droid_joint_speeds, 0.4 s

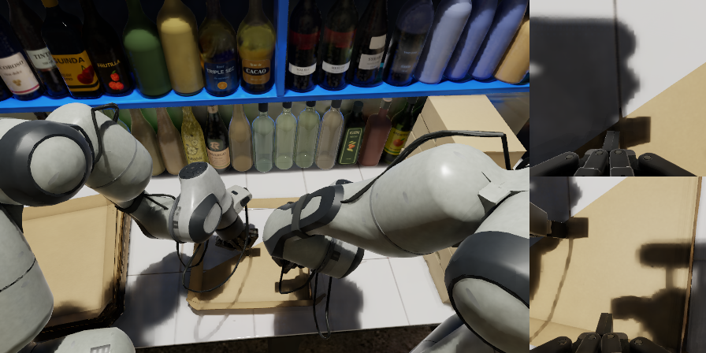R joints 35 -7 1 -166 53 162 -16, 302 -83 90, 2 30 -95, 3 -95 -30, 0. L joints 16 28 -42 -144 -2 168 -20, 393 25 16, -8 -31 -95, 2 -95 31, 0. Camera -110 -21 962, 64 -1 -77, -2 -100 0

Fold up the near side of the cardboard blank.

[0.26, -0.01, 0.25, -0.05, 0.26, 0.17, 0.22, 1.00, 0.00, 0.00, 0.00, 0.00, 0.00, 0.00, 0.00, 1.00]
